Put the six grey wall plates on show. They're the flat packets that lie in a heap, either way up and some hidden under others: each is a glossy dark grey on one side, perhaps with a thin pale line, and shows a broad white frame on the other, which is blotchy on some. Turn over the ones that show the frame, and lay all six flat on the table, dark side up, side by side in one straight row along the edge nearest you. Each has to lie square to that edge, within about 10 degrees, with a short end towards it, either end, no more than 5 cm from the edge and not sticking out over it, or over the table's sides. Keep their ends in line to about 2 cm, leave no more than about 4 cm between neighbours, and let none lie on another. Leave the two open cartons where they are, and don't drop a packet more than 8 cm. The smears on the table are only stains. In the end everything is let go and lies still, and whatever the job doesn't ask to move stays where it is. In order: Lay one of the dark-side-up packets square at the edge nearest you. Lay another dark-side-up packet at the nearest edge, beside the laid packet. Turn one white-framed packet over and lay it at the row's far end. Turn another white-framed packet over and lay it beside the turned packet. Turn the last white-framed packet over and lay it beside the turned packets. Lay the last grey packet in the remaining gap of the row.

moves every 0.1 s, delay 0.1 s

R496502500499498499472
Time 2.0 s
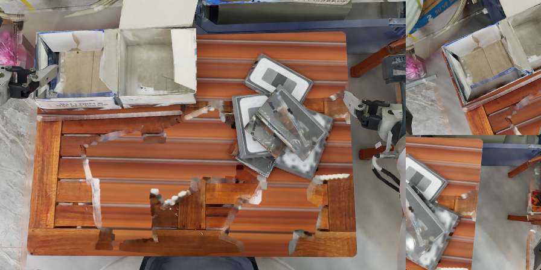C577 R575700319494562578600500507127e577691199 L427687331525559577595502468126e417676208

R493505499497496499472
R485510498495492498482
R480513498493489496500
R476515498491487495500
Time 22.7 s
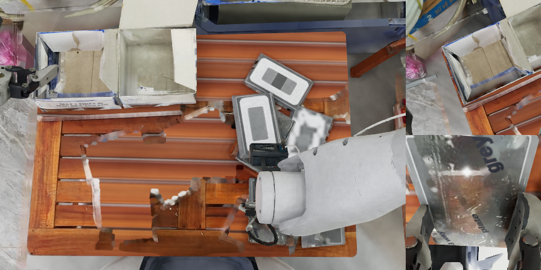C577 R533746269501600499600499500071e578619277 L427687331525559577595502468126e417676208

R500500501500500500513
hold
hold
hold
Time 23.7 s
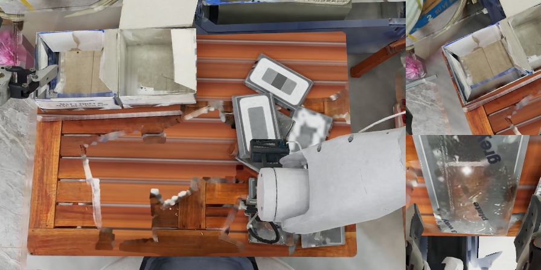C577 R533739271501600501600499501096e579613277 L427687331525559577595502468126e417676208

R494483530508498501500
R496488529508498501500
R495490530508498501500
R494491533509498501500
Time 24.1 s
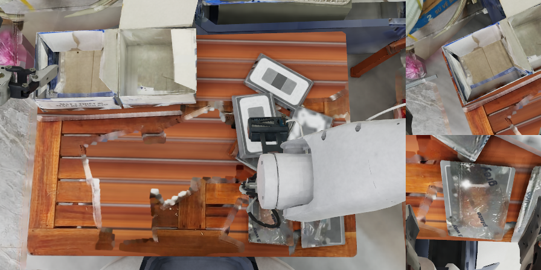C577 R531734281500599510600500504098e579608276 L427687331525559577595502468126e417676208

R493491537510498501500
R496495522506499500500
R496495522505499500500
R494493529507498501500
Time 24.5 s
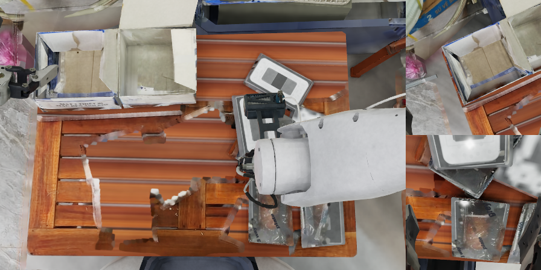C577 R530731293499598521600500506098e578606276 L427687331525559577595502468126e417676208

R493491536510497502500
R497495521506498501500
R498496518504499500500
R497495521505499500500
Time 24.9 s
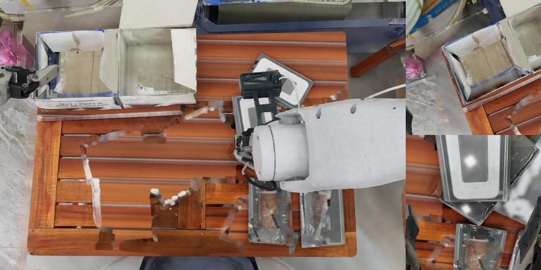C577 R528729304497595531600500510098e577605276 L427687331525559577595502468126e417676208

R497494522506499500500e502503500
R498496517505499500500e503504500
R497498512503500501500
R498499509
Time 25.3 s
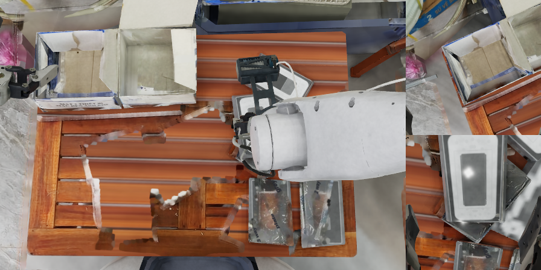C577 R527727312496593538599499511098e576605276 L427687331525559577595502468126e417676208

R498499507502500501500
R499499506
R499499505502499500500
R499499506
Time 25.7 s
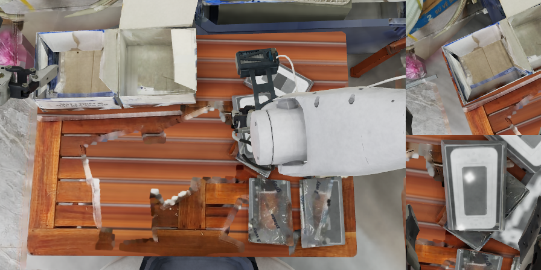C577 R527726315495592540599500512098e576606276 L427687331525559577595502468126e417676208

R499499506502500500500
R500500505
R500501502
hold
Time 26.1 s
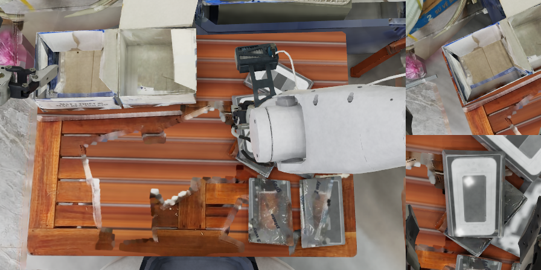C577 R526725317495591542599500512098e576606276 L427687331525559577595502468126e417676208

hold
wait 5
R500502501498499500500
R500505501495499499500
R501510504491500497500
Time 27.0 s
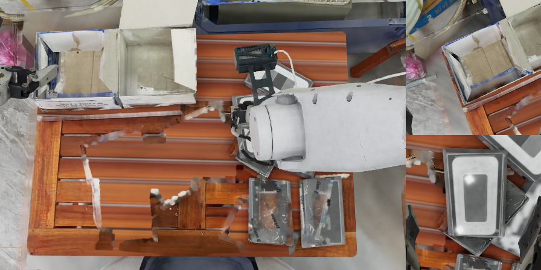C577 R526727317495592538599500513098e574607276 L427687331525559577595502468126e417676208

R500514506487499497500
R500515509486499497500
R501516510486500496500
R501517509486500496500
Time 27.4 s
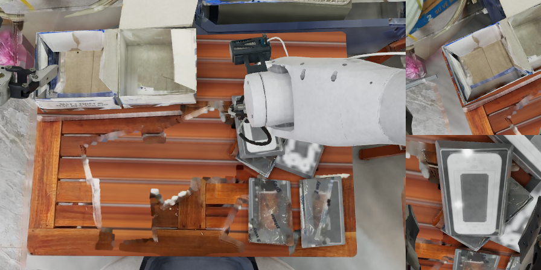C577 R526732318498598519599499515098e569610277 L427687331525559577595502468126e417676208

R501517509487500496500
R501510507493500498500
R500509505497500499500e497516500
R501510502496500499500
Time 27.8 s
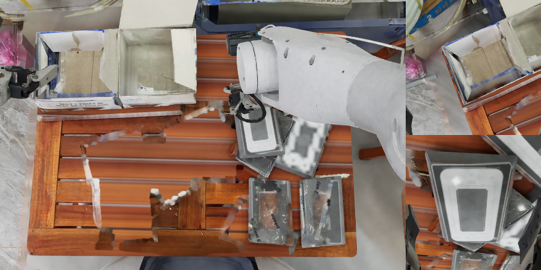C577 R526737320502600504599498516098e562618278 L427687331525559577595502468126e417676208

R499510501496501500500
R499508502
R500508501
R500507500
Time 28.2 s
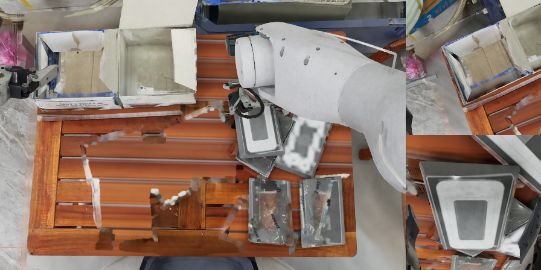C577 R526741320502600500599498516098e560623278 L427687331525559577595502468126e417676208

R500506500
R500506500
R501506500
R500503500500500500460
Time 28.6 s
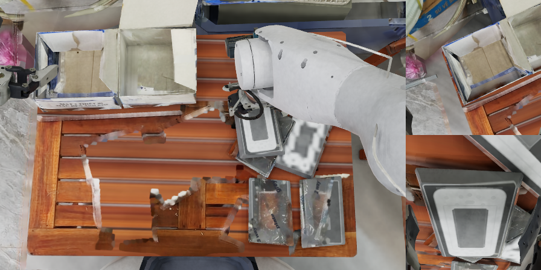C577 R526743320502600500599498516098e560625278 L427687331525559577595502468126e417676208

R500501500500500500460
R500500500500500500460
R500500500500500500460
R500500500500500500460
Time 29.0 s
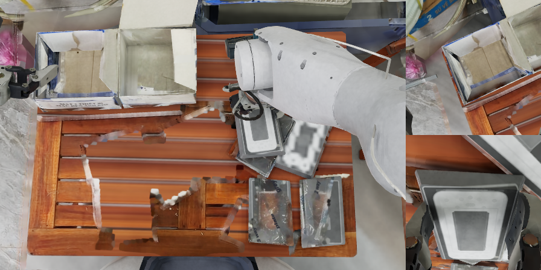C577 R526744320502600500599498516071e560626278 L427687331525559577595502468126e417676208

R500500500500500500460
hold
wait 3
R500494500 L504500499498501498478
R500489500 L508501499497502496478
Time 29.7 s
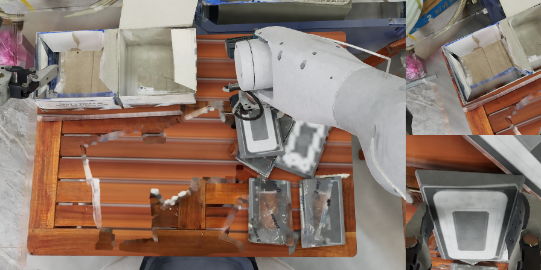C577 R526744320502600499599498516071e560625278 L428687330525560576595501468122e417676209

R500477502501500501490 L515501499495503492486
R499469502500501503490 L523503497492504489500
R496469504500501508490 L526502498491505488500
R494473504499501513490 L527502498490505486500
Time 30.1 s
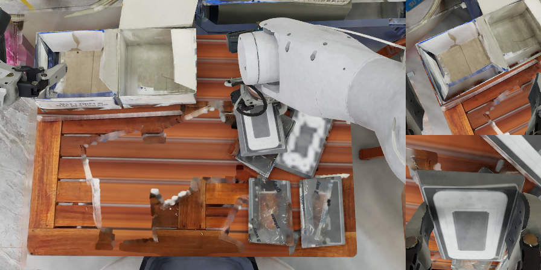C577 R526735320499600499599501516071e564618278 L435688329537563569592486463104e416676212

R493477504499502517490e536492500 L527503498490505486500e487494513
R492480506499503518490e539499498 L528503498490506487500e483491512
R491482505498503519490 L526505496489506488500
R490482503498503520490 L527504497490506487500
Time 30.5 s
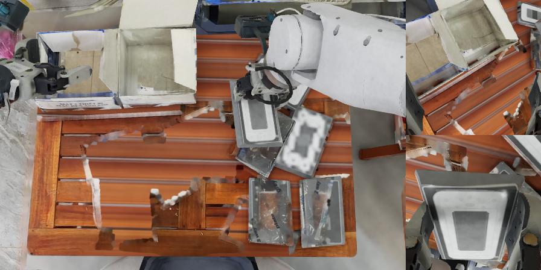C577 R522725323471596499595528513071e578615277 L449690326557563553582459460104e413674218

R491483503498503520490 L527503498490505486500e489493512
R491483504498503519490 L528503497490505486500e485491511
R492483504498503519490 L525506496489506488500
R493483505498503519490 L527505496489506487500
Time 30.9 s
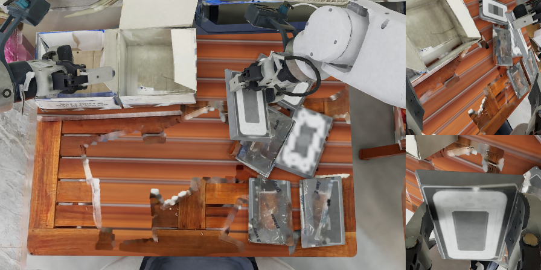C577 R518718324445584499583555510071e588618274 L460691324573557538569438462104e410672224

R493483505498503519490 L527503497490505487500e496495514
R492483505498503519490e519522493 L528503497490505487500e493493513
R493483505498503519490e517524492 L526506496489506488500
R492482505498503520490 L527505497489506487500
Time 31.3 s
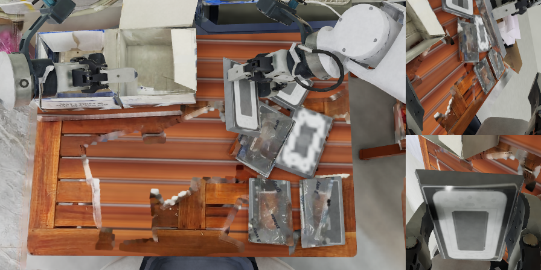C577 R515711325424565499565576506071e595625272 L472692322585547523552420469104e411671229

R492483505498503519490 L528503497490505486500e503497516
R493484506498503519490 L528503497490505486500e500495515
R493484506498503519490 L526507496489506488500
R494484506498503519490 L528505496489506487500
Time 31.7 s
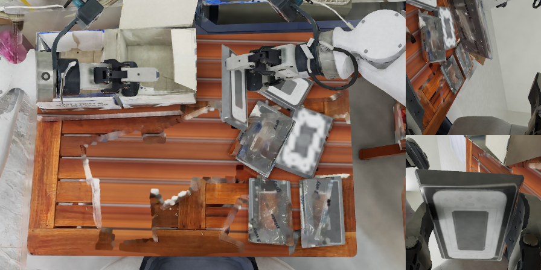C577 R511704327409541501541591503071e597634270 L483693320594531510533408479104e414671236

R494484505498502518490 L528503497490506487500
R495487505498502516490 L524503498491505488500e505496516
R495490504499502512490e496520495 L517501499494503491500e497493513
R496493503499502509490 L512506497495503496500
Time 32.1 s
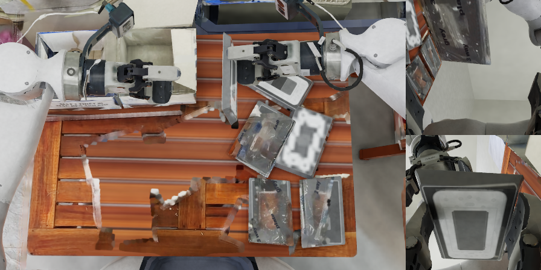C577 R509699328402520502520598502071e595642268 L493693318599515500515402490104e419671241

R497491504499502509490 L512503498495503495500
R497493503499501508490 L512501499496502495500
R497494502499501506490 L509501499497502496500e497494509
R498495502499501505490 L507501499497502496500e494493509
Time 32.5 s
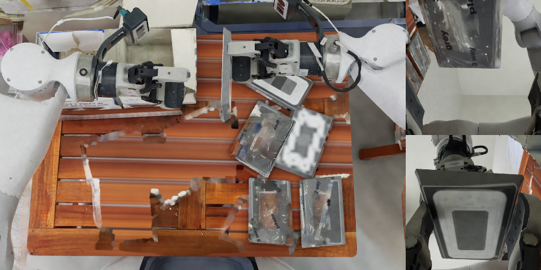C577 R508696329400509504509600500071e593647267 L498692317600507497507400495104e421670244

R499495502500501504490 L504505499
R498496502500501504490 L505503499498501498500
R498495502500501504490 L506500499498501497500
R498496502500501504490 L508501499498501497500e499495507
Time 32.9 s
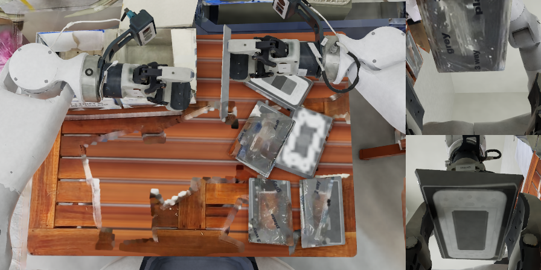C577 R508694330400504504504600500071e592649267 L499694317600505495505400498104e420669246

R499497502499500503490 L505500500e496495506
R499498501 L500504499
R499499501
R500499501
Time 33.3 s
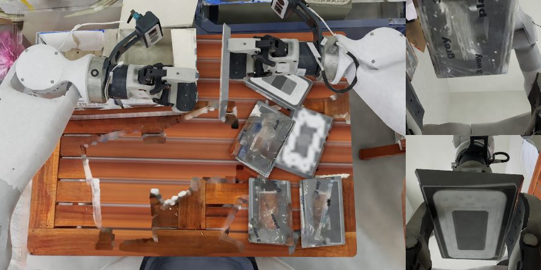C577 R507694330400501504501600499071e591650267 L501694316600503494503400500104e420668248

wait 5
L503500499
L506500499
L512500499
L516500498
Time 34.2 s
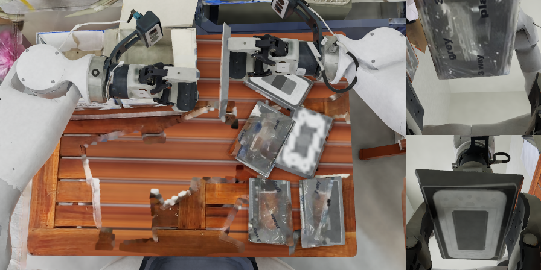C577 R507694330400501504501600499071e591650267 L502694317600503495503400499104e420668248

L514499497499500499500e497497503
L511500498e495496503
L509503497
L509500499
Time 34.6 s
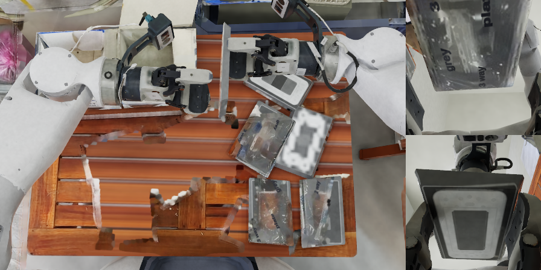C577 R507694330400501504501600499071e591650267 L507694316600502495502400500104e420667249

L509499499
L508499499
L508499499
L509499499
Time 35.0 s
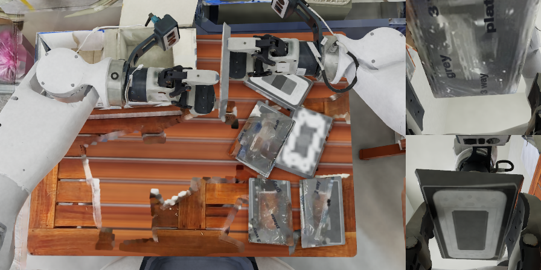C577 R507694330400501504501600499071e591650267 L509694316600503495503400501104e421668249

L507498499e496497502
L504498499500500500460e495497502
L500500499500500501460
L501500499500500500460
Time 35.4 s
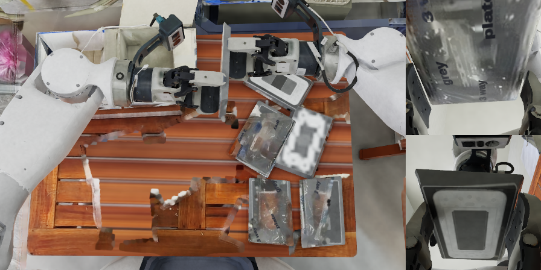C577 R507693330400500504500600499071e591650267 L511694316600503495503400501081e420667250

L501499498500500499460
L501499499500500500460
L501499499500500500460
hold
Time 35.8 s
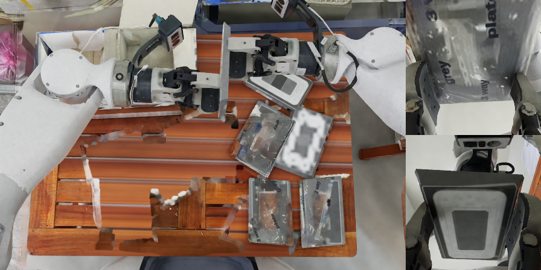C577 R507693330400500504500600499071e591650267 L511694316600503496503400501072e420667249

hold
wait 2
R500500500500501500535
R500500500500501500535
R500500499500500500529
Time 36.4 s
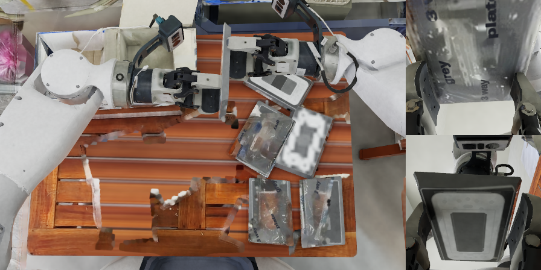C577 R507694330400501505501600499085e591650267 L511694315600503495503400501072e420667249

R500499500501499500510 L499502501
L499502501
R499498501 L499501501
hold
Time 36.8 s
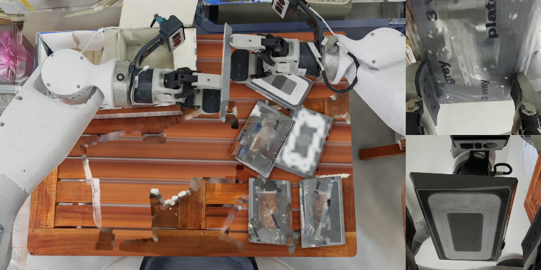C577 R507694330400501504501600500104e591650267 L511694315600503495503400500072e420667249

hold
R506500500 L496501500
R513501500 L493502500
R520504501503499497494 L484506495500500505490
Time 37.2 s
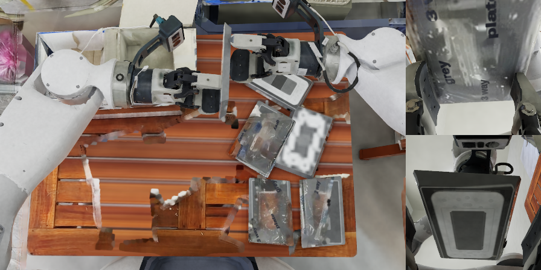C577 R508693330400501504501600500104e591650267 L510694315600503495503400501072e419667249

R523506502505498494494 L477509490500500509490
R518509503508497491500 L474513484500500513490
R512511504510496489500 L475516480500500515490
R506507503507497492500 L483511484500500510490
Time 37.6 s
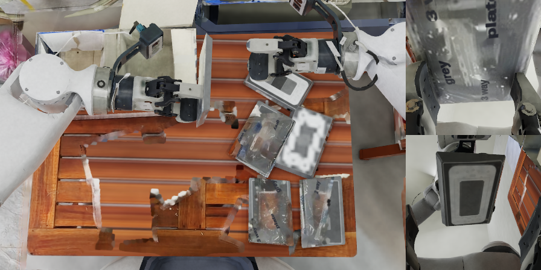C577 R516697330401510501511599509099e593648267 L501699311598517496517402501072e410664245

R505507503508496492500 L483511483500500510490
R506511502510495489500 L479515480500500514490
R504507503507496492500 L482512484500501511490
R504507503508496492500e499497502 L483511483500501511490
